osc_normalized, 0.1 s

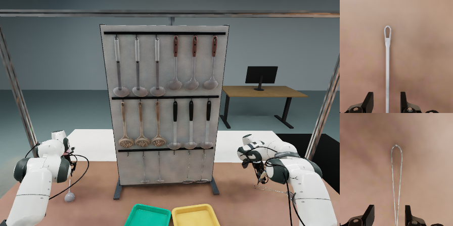R 678 -660 92, -27 -38 -89, 84 -54 -2, 42. L 695 756 98, -11 -6 -99, 46 -89 0, 37. Camera -394 -2 1057, 92 1 -38, 2 -100 0

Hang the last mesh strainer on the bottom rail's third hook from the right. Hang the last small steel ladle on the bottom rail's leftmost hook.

[-0.013, -0.021, -0.047, 0.000, 0.000, 0.000, 0.04, -0.008, -0.001, -0.052, 0.000, 0.000, 0.000, 0.15]
